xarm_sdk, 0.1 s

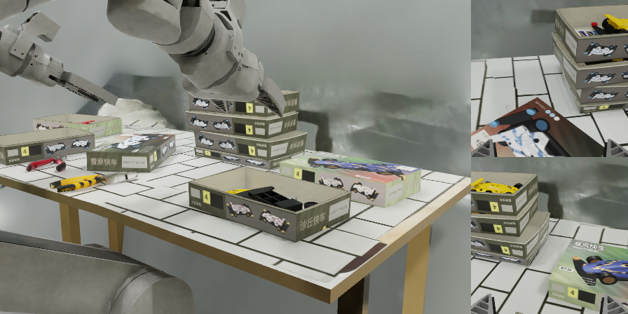R 380 -179 171, 84 31 -44, 33 -94 -4, 79. L 418 273 150, 85 -16 -50, -17 -98 3, 79. Camera -221 -655 267, 74 63 -22, 65 -76 0
right.set_servo_cartesian([380.4, -179.3, 171.0, -175.3, -63.6, 15.0])
right.set_gripper_position(561)
left.set_servo_cartesian([418.0, 273.0, 149.7, 176.3, -60.0, -6.6])
left.set_gripper_position(559)

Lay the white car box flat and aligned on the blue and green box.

right.set_servo_cartesian([396.3, -144.1, 164.2, -176.6, -61.6, 25.7])
right.set_gripper_position(568)
left.set_servo_cartesian([455.1, 282.3, 143.1, 191.7, -52.9, -28.9])
left.set_gripper_position(565)
